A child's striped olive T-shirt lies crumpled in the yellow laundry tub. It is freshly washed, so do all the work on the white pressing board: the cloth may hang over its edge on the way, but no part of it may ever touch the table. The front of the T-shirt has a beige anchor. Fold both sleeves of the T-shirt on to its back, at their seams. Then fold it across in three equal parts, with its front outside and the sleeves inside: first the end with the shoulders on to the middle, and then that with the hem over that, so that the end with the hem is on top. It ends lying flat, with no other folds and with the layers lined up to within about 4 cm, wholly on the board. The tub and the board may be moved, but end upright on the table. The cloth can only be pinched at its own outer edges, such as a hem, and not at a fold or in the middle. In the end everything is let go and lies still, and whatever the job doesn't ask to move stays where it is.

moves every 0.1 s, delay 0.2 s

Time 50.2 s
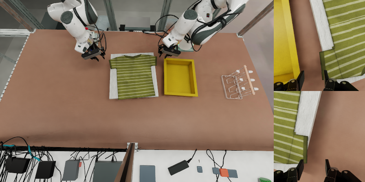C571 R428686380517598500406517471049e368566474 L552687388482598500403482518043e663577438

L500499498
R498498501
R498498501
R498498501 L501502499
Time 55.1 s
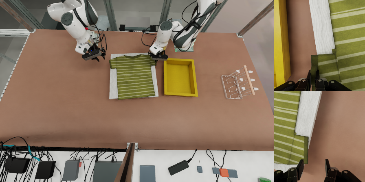C571 R428686380518598501406517471049e369566473 L543707392500600500400500508012e622568439

hold
hold
hold
L501500498
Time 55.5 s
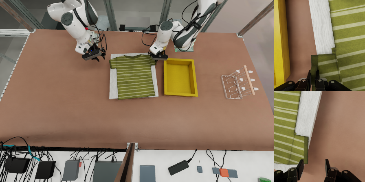C571 R428686380518598501406517471049e369566473 L543707393500600501400500508012e623568439

L501500498
L501500498
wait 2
L500496498501499500490
L499493498
L496484498504498499490
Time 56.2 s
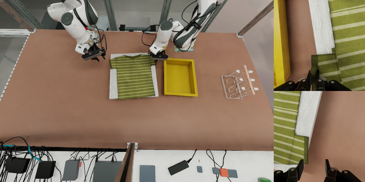C571 R428686380518598501406517471049e369566473 L543707393500600500400500508012e623568439

L493476497506498499490
L487466497508497497490
L482461498510496496490
L475461499510495491490
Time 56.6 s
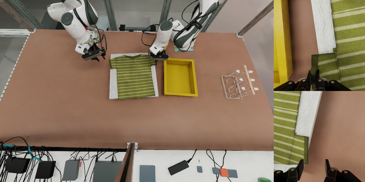C571 R428686380518598501406517471049e369566473 L543705392503600503400502507012e624568438

L472466499509495488490
L474476497505498489490
L472481488499499483490
L477489487495501484490
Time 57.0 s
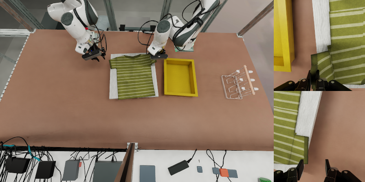C571 R428686380518598501406517471049e369566473 L539694394507598520400507500012e620568439

L473493486497500479490
L469502486498499475490
L463505486501497472490
L459515485501496472490
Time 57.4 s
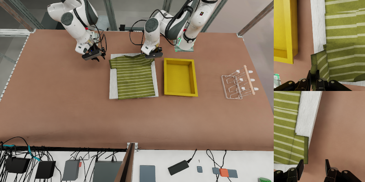C571 R428686380518598501406517471049e369566473 L534688393521595522403522497012e596572454

L456524487500495474490
L457531489498494478490
L458534491497494483490
L463530494497495489490
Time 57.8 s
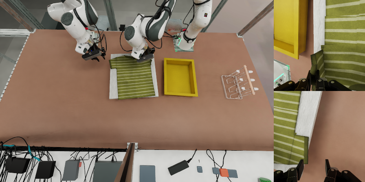C571 R428686380518598501406517471049e369566473 L526689391544586525412548492012e570587456

L468526496497496493490
L475516498499498497490
L481509501
L484506502501499502516
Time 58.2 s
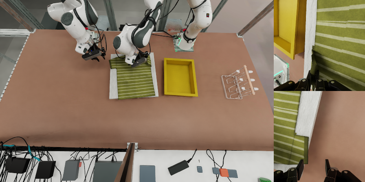C571 R428686380518598501406517471049e369566473 L519697388555580524421559485012e558602452

L486506504502499502516
L487506505502500502516
L488507505502500502509
L490506503
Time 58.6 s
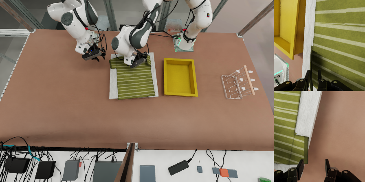C571 R428686380518598501406517471049e369566473 L517698387556579524422560483023e556605451

L493505501
L497503499
L499500498
L501498498
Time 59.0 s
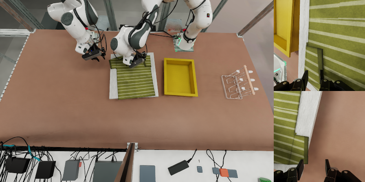C571 R428686380518598501406517471049e369566473 L515699389555580525421559484028e555606451

L502497499
L502498500
L501499501
hold
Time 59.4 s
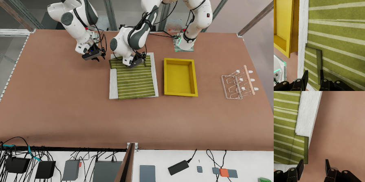C571 R428686380518598501406517471049e369566473 L514699388555580524421559484028e555607451

L501500502
L501500502
L501500502
L501500502
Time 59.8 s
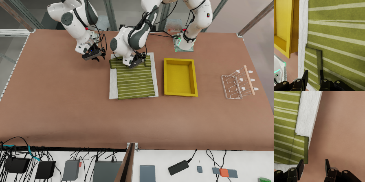C571 R428686380518598501406517471049e369566473 L514699388555580525421559484028e555607451

L501500502
L501500502
L501500502
L501500502
L501500502
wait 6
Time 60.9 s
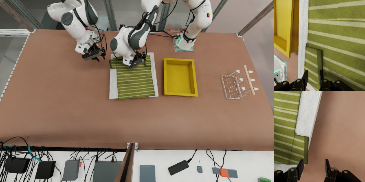C571 R428686380518598501406517471049e369566473 L515699389555580525421559484028e555607451

hold
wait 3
L501499499499500504500
L503497499498499507500
L509491501496498516500
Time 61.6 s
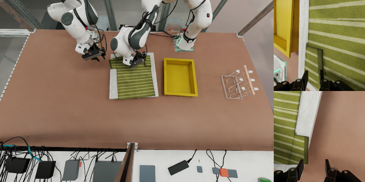C571 R428686380518598501406517471049e369566473 L515699389555580525421559484028e556606452

L514484503494497524500
R506506501500500502500 L521478507494497533500
R512511502500501505500 L527474514494497539500
R517518503499501507500 L528479522498501534500
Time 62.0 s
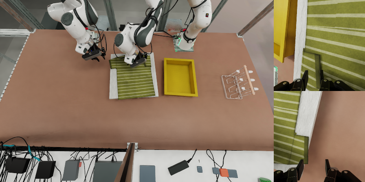C571 R428687380518598501406517471049e369565473 L515698384542589517413545480028e562597456

R519522503499502509500 L528486528501505527500
R520524503499502509500 L523492528502509520500
R519524502500502509500 L515492520500511517500
R520530501500502510500 L515493517500517513500
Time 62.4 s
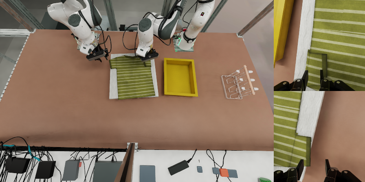C571 R433691381513599501405513471049e371565469 L523692386512599510403513479028e588575459

R513523498500502508500 L506490516500518514500
R515528498499502508500 L507486520501527518500
R510527496499502506500 L511481519499536518500
R506527496499502505500 L520479516495544516500e599518467
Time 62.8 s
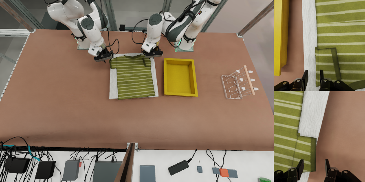C571 R439698383505600501404505472049e375565460 L530693391505600505400506498028e616568443

R503522497500502503500 L524479514492550515500
R500517496 L527481512490552514500
R499509496 L529482511489553513500
R499504496 L530482511489553513500
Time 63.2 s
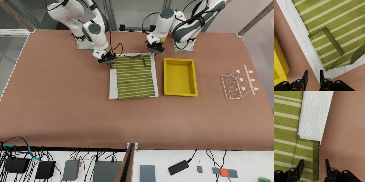C571 R441706383501600501404502472049e377566451 L536691400494600504410493543028e643573430

R498500497 L532481510489553513505
R498499497 L535481510489552512505
R498499497 L535480508489550512505
R497499497 L534480506488548512500
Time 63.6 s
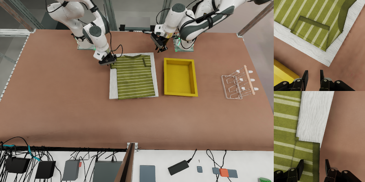C571 R441708383502600502404502473049e377567448 L545690407485599503450490586030e664583428

R498499498 L530481501489540510500e566559521
R498499499 L527483498490533509500
R498499499 L519486490491519506500
L513489484492508503500
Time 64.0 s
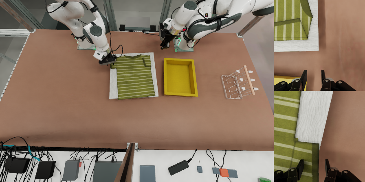C571 R441708383500600501404501473049e378567448 L553688415476597507501493600033e684598429

L509491480493501501500
L508494477494498499500
L508495475494497498500
L508495475494496498500
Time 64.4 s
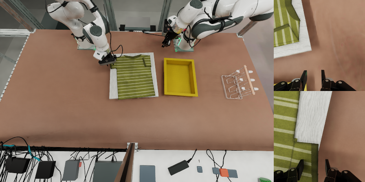C571 R441708382500600501404500474049e378567448 L555686418471595509516495599033e691607431

R500499500499500500460 L507494477495496498500
R500499500499500500460 L506495482496496498500
R499499501500500500460 L503497488498498499500
R497500501500500500470 L501499495
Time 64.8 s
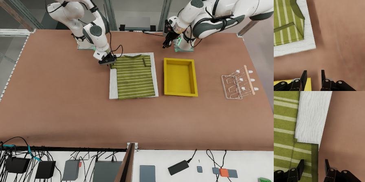C571 R441708382500600500404500473039e378567448 L557685414472596505514499599033e692607433

R497501502500500500487
R497501501500500500488 L499502501
R497501501500500500488 L499502501
R498500501500500500488 L499502501
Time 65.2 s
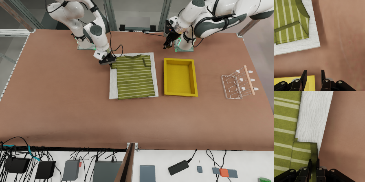C571 R441708382500600500404500473012e378567448 L557684411472596503512500599033e692606434

R498500501 L499502501
R498500501 L499502501
R498500501 L499502501
R498500501 L499502501
L498501501
L498500501
L498500501
hold
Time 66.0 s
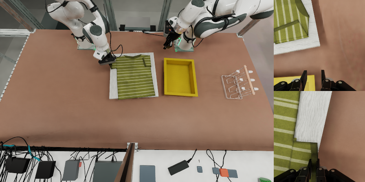C571 R441708382500600500404500474012e377567448 L558685411473596503513500599033e692606434

hold
L499499499
L499499499
R502500501
R502500501
R502500501
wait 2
R502497501501500500490
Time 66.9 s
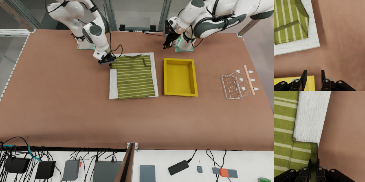C571 R440708382500600500404500474012e377567449 L557685411473596503513500599033e692606434

R502493500502500500490
R504484500504501502490
R506476499506502503490
R511466497508503506490
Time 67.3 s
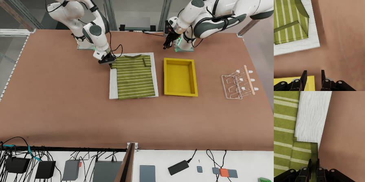C571 R441708383500600501404501474012e377567449 L557685411473596503513500599033e692606434

R515460495508504508490 Le501506495
R521460494507506512490 Le502507494
R526463493506508516490
R531471492504509521490
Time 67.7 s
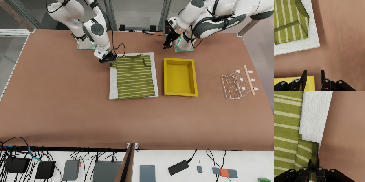C571 R442700384495599509403497475012e378567449 L557685411473596503513500599033e692606433

R537481491503509525490 L500497501
R542495489502510527490 L500497501
R545505487502511528490 L501497501
R546518485500512526490 L501498501e504513493
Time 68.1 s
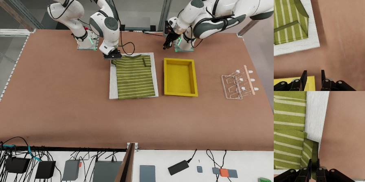C571 R448688387474596512405477480012e381569443 L557685411473596503514500599033e692606433

R544526482498513525490 L500498501e505513493
R539532480496513520490 L499498502
R534534480494513517490 L499499502
R527530480493511512490
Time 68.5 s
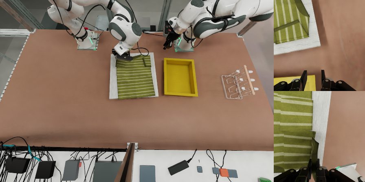C571 R460690388452587515412454487012e394580425 L557685411473596503513501599033e692608432

R521524480492510509490
R513515481493508506490
R506508481494506504490 Le500501497
R502504482495504503516 Le500501497
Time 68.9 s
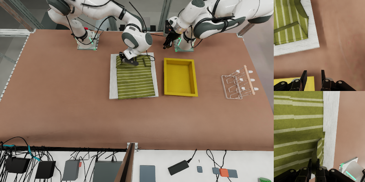C571 R468698388444581517417444496012e405592417 L557684412472596504513500599033e693610431

R500504482496504503516
R499505483496503503516
R499506484496503503507
R500507487497503502500
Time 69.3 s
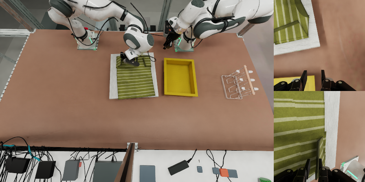C571 R469698387444581516418443498025e407594416 L557685411473596503513500599033e693610430

R500506492
R500504496
hold
R499498500
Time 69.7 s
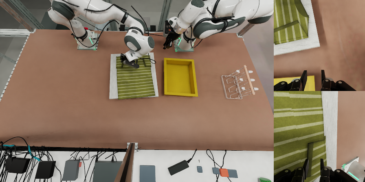C571 R469700384442580515419441502028e408596414 L557685411473596503513500599033e693610430

R499496501
R499497501
R499496501500500496500
R499495502499500492500
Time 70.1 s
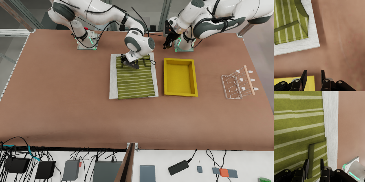C571 R469700383442580516419441502028e408597414 L557685411473596504513500599033e693611430

R500493502498501483500
R498490503497502475500
R493485506497502466500
R487481508496502461500 Le501506495
R480481511496494463500 L491501500e492499485
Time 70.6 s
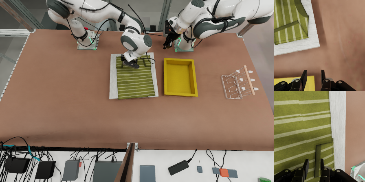C571 R474700382457589515410456505028e402591415 L557685411473596504513500599033e693611430

R474484513494487467500 L482503500
R472490518493474474500 L459507499
R474494520491465480500 L440511497
R475496522490456484500 L422516494
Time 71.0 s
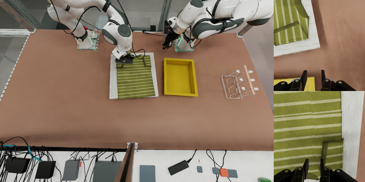C571 R474695383494599514400494498028e386575427 L555685412472596504513500599033e690611425

R478496521489451487500 L413521490498500496500
R479496519489448488500 L419521486495499495500
R479495517488447488500 L428518482493499495500
R480494516488447488500 L454510481492499497500
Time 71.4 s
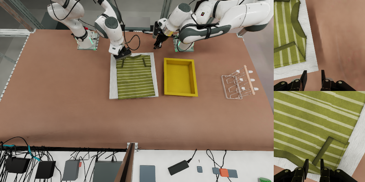C571 R470694390506599509412510454028e381568443 L534688414470595510514494599033e673605408

R481493515487446487500 L477504481493498498500e461465512
R481492515487446487505 L494501482495498499500e486475516
R481491515487446487505 L503500485497498500500
R482491514487449487505 L505501489
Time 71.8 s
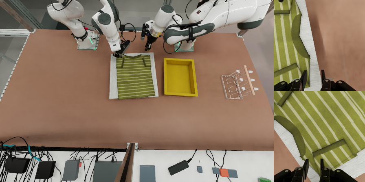C571 R467695397514599508452514413028e379566454 L519692413473596506514498599033e651596401

R483490513487451488500 L504500491
R486491511489458489500 L505501493
R487491509490465490500 L505502497
R491491504493478492500 L504502501
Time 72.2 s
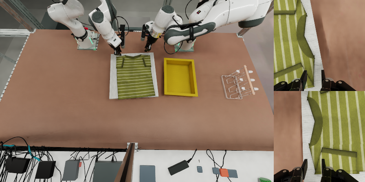C571 R463694403521597510506509401033e376565462 L519692410472596504512499599033e651594402

R493492500495489494500 L502501503
R495492497496496496500 L501499503
R496493497497499496500 L500498502
R496493496497500496500 L499498501
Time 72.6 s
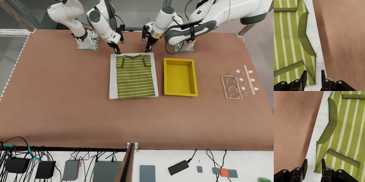C571 R461694405523597511530504405033e374565465 L520692409473596503512500599033e650591405

R496493496497501496500
R496493497497501497500
R496495499
R498497500
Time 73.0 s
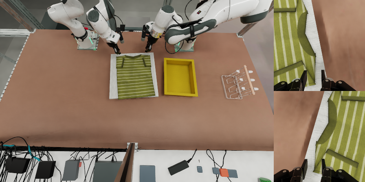C571 R461693405525596510531502405033e373565466 L520692409474596502512501599033e650590405

hold
hold
R501501499
R502502499
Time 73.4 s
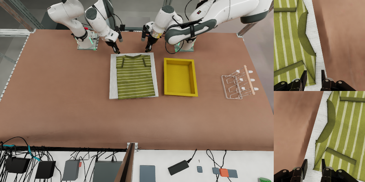C571 R460692405526596508531500405033e371565469 L520692409474596502512501599033e650591405

R502502499
R502502499
R502502499
R502502499
R502502499
R502502499
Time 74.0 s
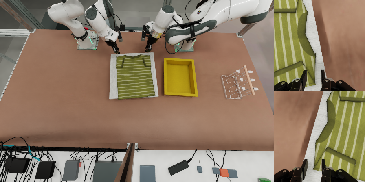C571 R460692404526596508531499405033e371565469 L520692409473596503512500599033e650591405

R502502499
R502501499 L501501499
R502501499 L501501499
R502500499
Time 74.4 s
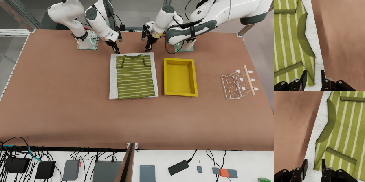C571 R460692405526596508531500405033e371565469 L519692410473596504513500599033e650591405

R502499499
hold
hold
hold
